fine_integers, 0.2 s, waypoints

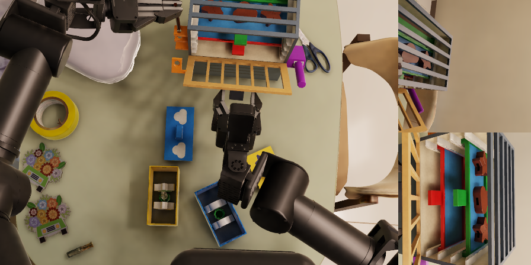R 466 -21 204, 91 -4 -42, -4 -100 0, 56. L 599 120 327, 17 -95 -26, -98 -18 0, 6. Camera 163 45 1168, 22 1 -97, 5 -100 0
46552,-2070,20351,26299,-554,16769,5635,59852,11979,32674,15461,-12951,11845,612

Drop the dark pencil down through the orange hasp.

48105,-1840,22007,26214,-460,16996,5614,59854,11991,32705,15467,-12960,11849,0
